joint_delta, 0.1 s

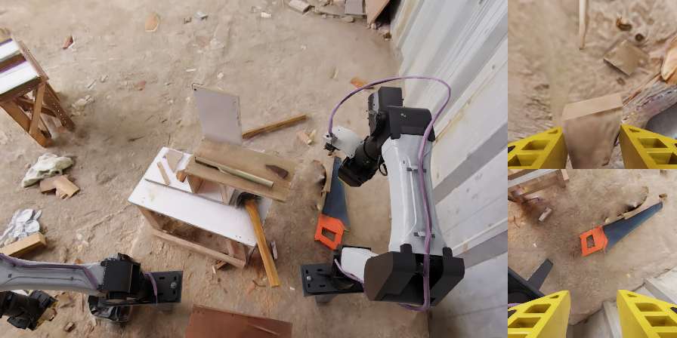R joints -9 67 76 -87 -6 -57, 199 -277 510, 24 7 -97, 74 -66 13, 35. L joints 93 143 68 -15 0 32, -19 614 95, 0 -1 -100, 88 -48 0, 37. Camera -174 -24 1132, 53 -3 -85, -5 -100 0

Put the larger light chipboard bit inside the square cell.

R500500500500500500499 L492417478427501501486
